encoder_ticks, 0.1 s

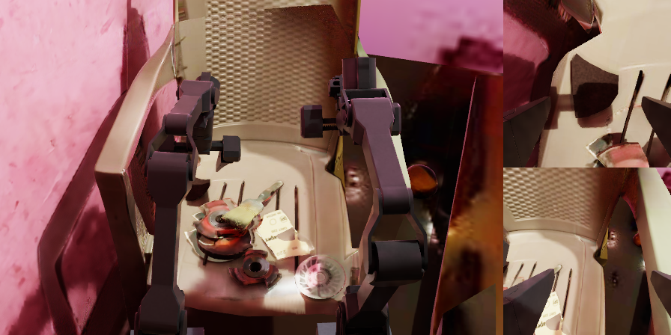R joints 1 71 73 -43 1 0, 356 -178 285, 75 -1 -66, -1 -100 1, 86. L joints -9 127 107 -61 -7 -10, 463 127 75, 17 9 -98, 3 -100 -9, 85. Camera -628 45 1084, 73 -3 -68, -4 -100 0
2054,2852,2874,1555,2057,2052,86,1943,3495,3269,1351,1972,1936,85

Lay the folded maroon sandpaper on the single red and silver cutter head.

2054,2852,2874,1555,2057,2052,86,1943,3501,3267,1359,1971,1935,85
